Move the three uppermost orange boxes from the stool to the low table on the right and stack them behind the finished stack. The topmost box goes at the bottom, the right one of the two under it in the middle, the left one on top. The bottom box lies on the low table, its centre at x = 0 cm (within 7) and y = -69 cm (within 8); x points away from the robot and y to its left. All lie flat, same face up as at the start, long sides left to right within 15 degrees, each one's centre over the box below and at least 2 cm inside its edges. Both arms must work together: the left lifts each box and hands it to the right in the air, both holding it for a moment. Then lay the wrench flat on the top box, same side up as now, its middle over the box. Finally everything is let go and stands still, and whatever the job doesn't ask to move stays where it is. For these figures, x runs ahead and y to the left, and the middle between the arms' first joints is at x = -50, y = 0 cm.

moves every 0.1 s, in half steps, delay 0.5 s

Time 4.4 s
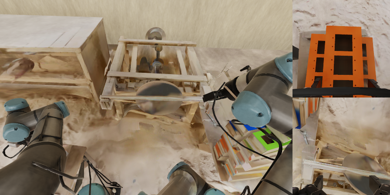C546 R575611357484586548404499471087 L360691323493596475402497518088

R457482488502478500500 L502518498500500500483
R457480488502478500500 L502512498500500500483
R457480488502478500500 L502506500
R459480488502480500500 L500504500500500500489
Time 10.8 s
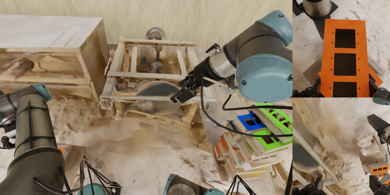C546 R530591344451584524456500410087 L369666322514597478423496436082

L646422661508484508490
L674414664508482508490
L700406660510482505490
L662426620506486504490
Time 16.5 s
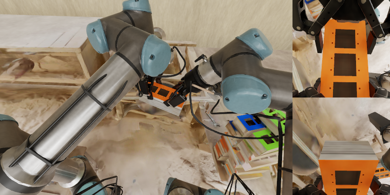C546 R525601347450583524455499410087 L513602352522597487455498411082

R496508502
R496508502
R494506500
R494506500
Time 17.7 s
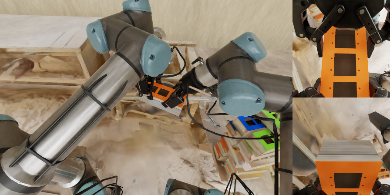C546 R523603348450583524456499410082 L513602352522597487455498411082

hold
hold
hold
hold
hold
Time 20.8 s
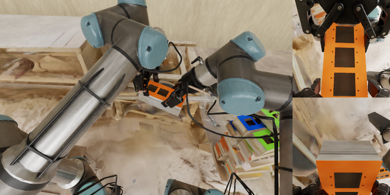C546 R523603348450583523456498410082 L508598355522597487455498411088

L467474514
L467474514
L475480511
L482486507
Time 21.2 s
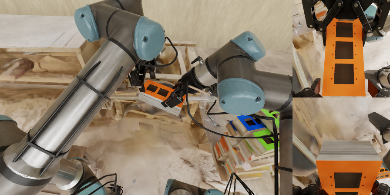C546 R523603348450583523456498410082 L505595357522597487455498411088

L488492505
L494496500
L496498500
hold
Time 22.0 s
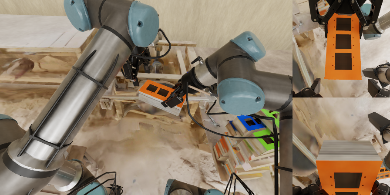C546 R523603348450584523456498410082 L499591359522597487455498411088

R530504533500498498490
R564508571500498494490
R610512615500496490490
R662522656499494488490
R720538687499490486490
R686534651500492490490
R730550661498490490490
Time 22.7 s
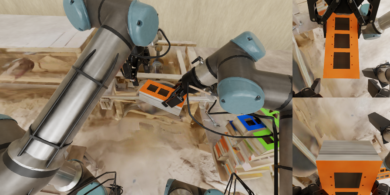C546 R525603350450584523456498410082 L499591359522597487455498411088

R676540613498492492490
R733560627498490492490
R683548593498492494490
R749576604498490494490
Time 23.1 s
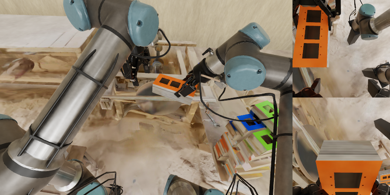C546 R545606369454586521459500409082 L499591359522597487455498411088

R698562574498492496490
R768592577498488498490
R709574554498490498490
R777606546498488500490
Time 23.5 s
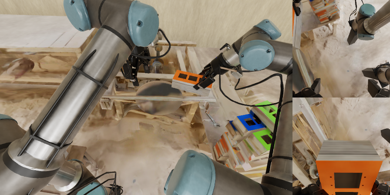C546 R569612384456588518462501407082 L499591359522597487455498411088

R714584529498490500490
R775618516498488502490
R713594505498490502490
R766626487500488506490
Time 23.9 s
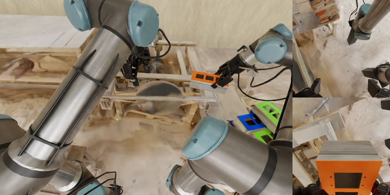C546 R597621394457589516466500406082 L499591359522597487455498411088

R701598484500490504490
R744628462502488506490
R684600465502492506490
R715624443502490508490
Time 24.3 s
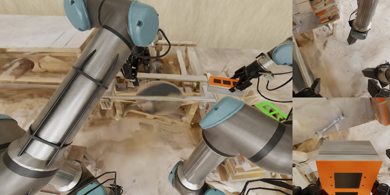C546 R626633398456589513471499404082 L499591359522597487455498411088

R727640425502488510490
R681614435502490508490
R677618425504490508490
R651606428504492506490
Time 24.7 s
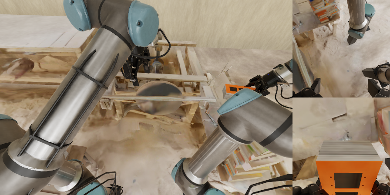C546 R653647396453588511475499403082 L499591359522597487455498411088

R621588438504494506490
R584562456502496504490
R553538471
R527520485
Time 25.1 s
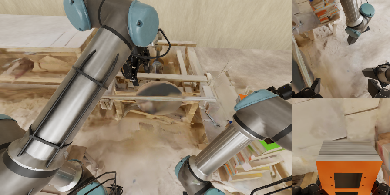C546 R677662388450586510479499402082 L499591359522597487455498411088

R514508491
R508504496
R504502498
hold
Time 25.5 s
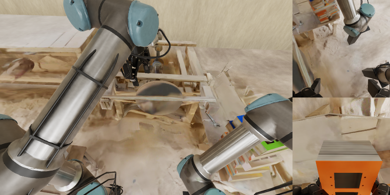C546 R690671382448585510482500402082 L499591359522597487455498411088

hold
hold
hold
L498502502
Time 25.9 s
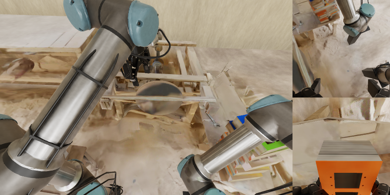C546 R692673381447585509482500402082 L499591359522597487455498411088

L492508506502504500500
L485516515504506502500
L473528525504510502500
L460540534506512502500
L446552543508516504500
L432562551508520504500
L417574558510524505500
L403584561510528505500
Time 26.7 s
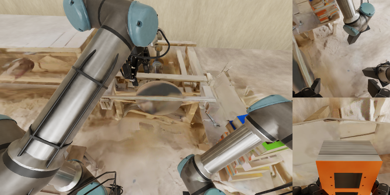C546 R692673380448585509482500402082 L498592360522597487454499411088

L387594564510530505500
L373604562510534507500
L357612557510536507500
L344620552510538509500
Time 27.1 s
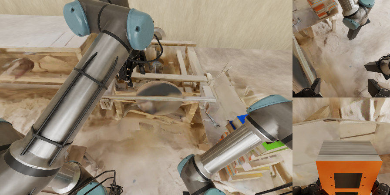C546 R692673380448585509482500402082 L492598365520597489448501415088

L332626542508540510500
L319632533506542510500
L311638519504544510500
L302642504502546510500
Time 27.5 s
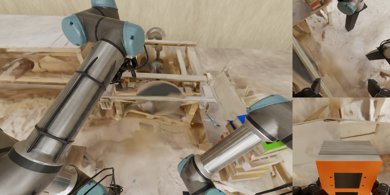C546 R692673380448585509482500402082 L478609373516598491437503422088

L297644488500548510500
L294646472498550510500
L295646454498550508500
L299646438496550508500
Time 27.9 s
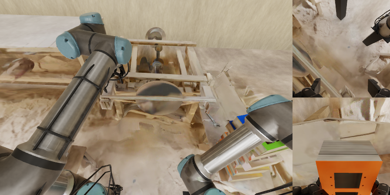C546 R692673381448585509482500402082 L457624378511599492425503434088

L304644422494550506500
L311642405492548506500
L320638393490548504500
L332634380488546503500
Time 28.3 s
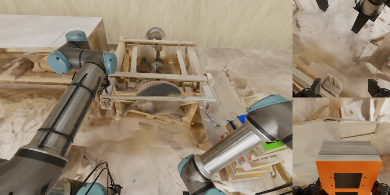C546 R692673381448585509482500402082 L433641377505599491413500451088

L343628372488546501500
L359622365486544499500
L373616360486542499500
L389608359486540497500
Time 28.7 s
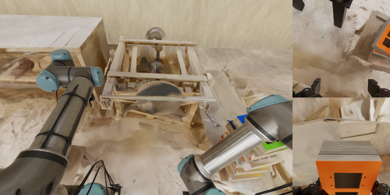C546 R692673381448585509482500402082 L409659368500599488405497470088

L403600361488536497500
L417592366488534495500
L430582373488530495500
L442572385490528495500
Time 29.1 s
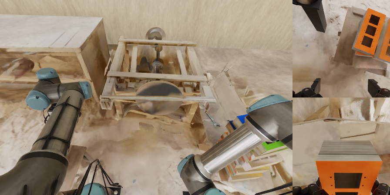C546 R692673380448585509482500402082 L391674353497599483401495489088

L455562396490524495500
L466552412492520496500
L474540429494516496500
L483528449496512498500
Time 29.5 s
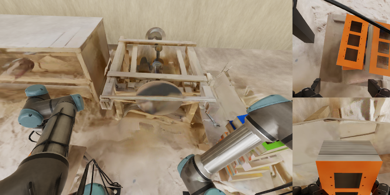C546 R692673381448585509482500402082 L379685337496598479400497504088

L490518466498508498500
L495512480
L498506490
L498504494
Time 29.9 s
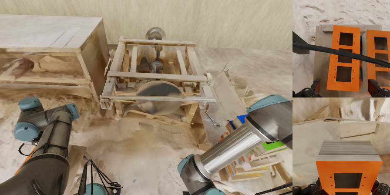C546 R692673381448585509482500402082 L374693325496597475401499514088

L500502496
hold
hold
hold
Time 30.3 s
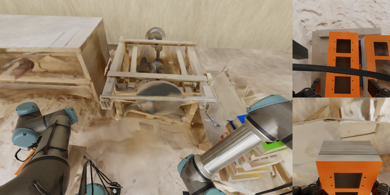C546 R692673381448585509482500402082 L372695321495597475401500517088

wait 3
R500510500 L500506502
R500522498 L500510502
R500534498 L500516500
R500542498 L500518500
R500546498 L500520500
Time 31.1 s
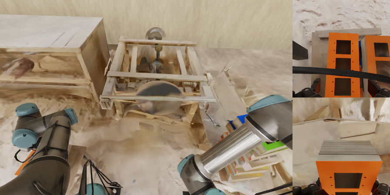C546 R692673381448585509482500402082 L372695321495597475402500517088

R500548496 L500522500
R500550496 L500522500
R500550496 L500522500
R500552496 L500522500
R502552496 L500522500
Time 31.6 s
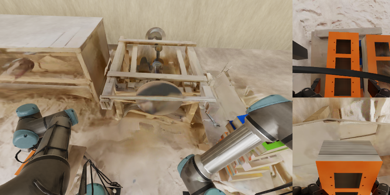C546 R692676380448585510482500402082 L372696321495597475402500517088

R502552496 L500522500
R502552496 L502522500
R500552496 L502522500
R500552494 L502522500
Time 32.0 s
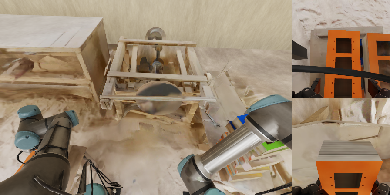C546 R692682380448585510482500402082 L372699321495597475402500517088

R500552494 L500520500
R500552494 L500518500
R500552494 L500518500
R500552496 L500516500
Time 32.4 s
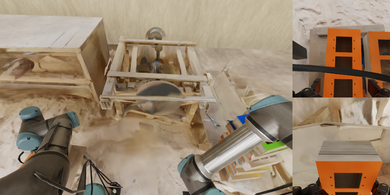C546 R692688380448585510482500402082 L372701321495597475402500517088

R500552496 L500516500
R500552496 L500516500
R502552496 L500516500
R502550494 L500516500
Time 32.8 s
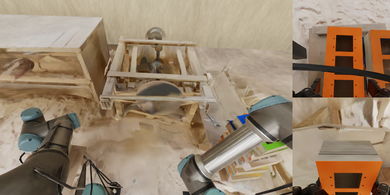C546 R692693380448585510482500402082 L372703321495597475402500517088

R502550494 L500516500
R500550494 L500516500
R500552494 L500516500
R500552496 L500516500
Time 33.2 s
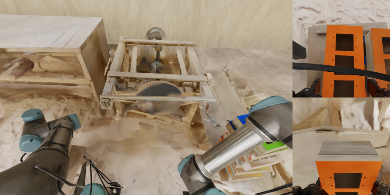C546 R692699380448585510482500402082 L372705321495597475402500517088

R500550496 L500516500
R500546496 L500516500
R500540496 L500516500
R500534496 L500516500
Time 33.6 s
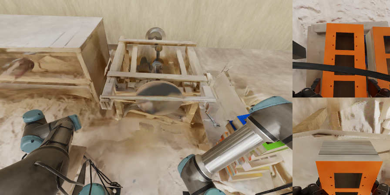C546 R692705379448585510482500402082 L372707321495597475402500517088

R500528496 L502516500
R500524498 L502516500
R500518498500500500514 L502512500498500500482
R500514498500500500505 L500510500498500500482
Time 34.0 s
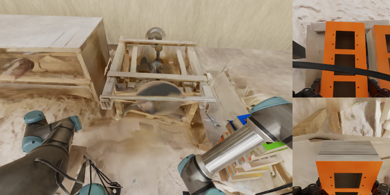C546 R692710379448585510482500402082 L372709321495597475402500517088

R500510498500500500505 L500506500500500500482
R500508498500500500505
R500506498500500500505 L500502500500500500489
R500504498 L500502500500500500489
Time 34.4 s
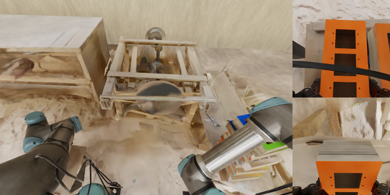C546 R692713379448585510482500402082 L372710321495597475402500517088

L500502500500500500488
hold
hold
hold
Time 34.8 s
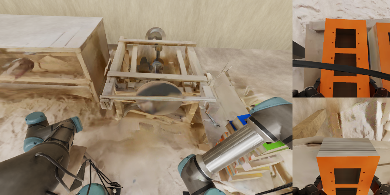C546 R692714379448585510482500402087 L372711321495597475402500517082

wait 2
R500488500 L500492500
R500478500 L500480500
R500466500 L500470500
R502456500 L500460500
R502452500 L500456502
R502450502 L500454502
R502448502 L500454502
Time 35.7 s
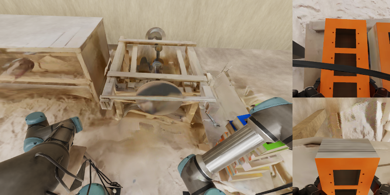C546 R692714378448585510482500402087 L373711320495597475402500517082

R502448502 L498452502
R502448502 L500452502
R500448504 L500452502
R500448504 L500452502500494500490
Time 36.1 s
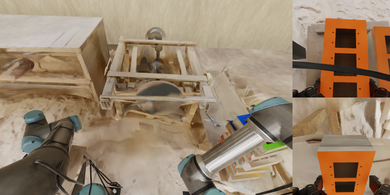C546 R692710378447585510482500402087 L373706320495597474402500517082

R500450504 L502452502500490500490
R500450504 L504454500500482500490
R500450506 L508454500500476500490
R500448506 L510454498500470500490
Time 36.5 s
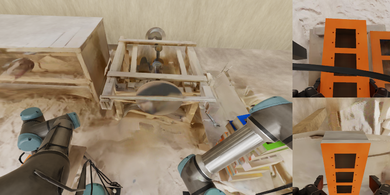C546 R692704378447585510482500402087 L373701320495597474402500517082

R500448506 L512454497500464500490
R500448506 L512454497500460500490
R500448506 L514454497500458500490
R498448506 L514454497500458500490
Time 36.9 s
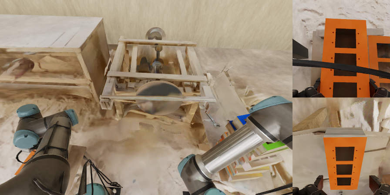C546 R692699379448585510482500402087 L373695320496597474401500513082

R498448506 L514454497500458500490
R498448506 L514454497500458500490
R498448506 L514454497500456500490
R498448506 L514454497500456500490
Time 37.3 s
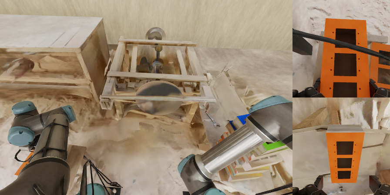C546 R692693379448585510482500402087 L374690320500597474400500498082

R498448506 L514454497502456500490
R500448506 L514454497502456500490
R500448506 L514454497502456500490
R500448506 L514454497500456500490
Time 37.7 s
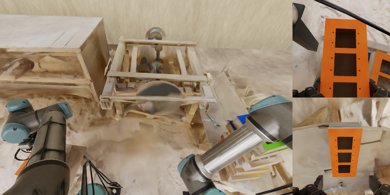C546 R692687379448585509482500402087 L376685319505596474402500480082

R498448506 L514454497500456500490
R498450506 L514454497500458500490
R498450506 L514456497500458500490
R498460506 L510466498500468500490
